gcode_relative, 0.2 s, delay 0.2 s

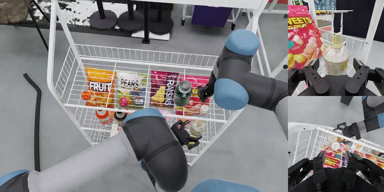R 538 -216 380, -1 0 -100, -36 93 0, 48. L 530 -218 67, 64 -71 -30, -74 -67 0, 80. Camera 145 -27 1071, 47 7 -88, 14 -99 -1

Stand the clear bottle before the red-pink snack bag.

T1 G91 G1 X0.1 Y-0.2 Z8.1 A0.0 B0.0 C0.0 S48.3
T2 G91 G1 X-5.5 Y6.2 Z8.6 A0.0 B0.0 C0.0 S80.2
